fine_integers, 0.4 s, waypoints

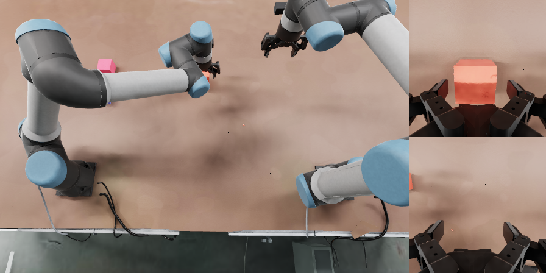R 411 -265 287, 0 0 -100, 2 -100 0, 85. L 455 12 66, 1 0 -100, 2 -100 0, 85. Camera -158 -18 1060, 32 2 -95, 2 -100 -1
41066,-26506,28740,31389,291,9,8486,45465,1181,6632,31369,329,172,8485

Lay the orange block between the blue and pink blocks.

41050,-26583,28812,31385,130,-27,8469,45387,1444,3180,31424,282,84,8499
